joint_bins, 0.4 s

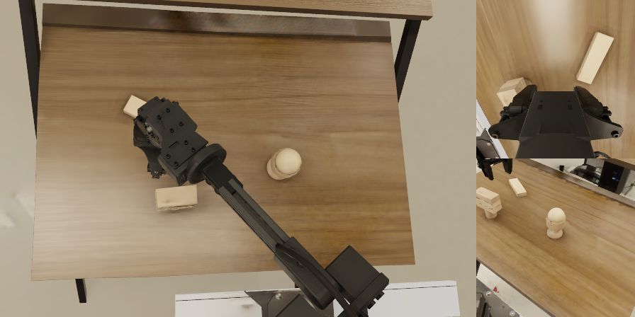R joints 37 21 -3 1 71 -43, 306 218 94, 1 0 -100, 98 -19 1, 45. Camera 157 245 777, 18 -20 -96, -7 -98 19

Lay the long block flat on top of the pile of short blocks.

118 170 73 128 142 158 235
